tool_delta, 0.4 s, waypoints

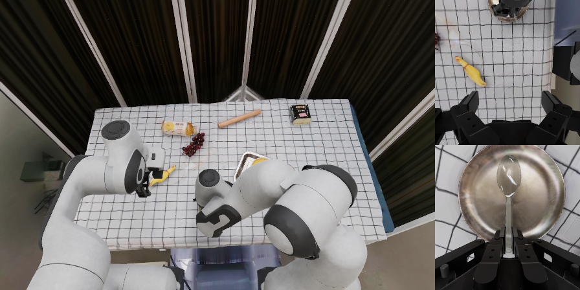R -74 1120 292, -11 99 -5, 42 0 -91, 8. L -251 865 321, 1 100 -4, -1 -4 -100, 85. Camera 1152, -1 88 47, 100 2 0

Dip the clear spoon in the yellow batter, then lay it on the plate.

R500500500500500500522
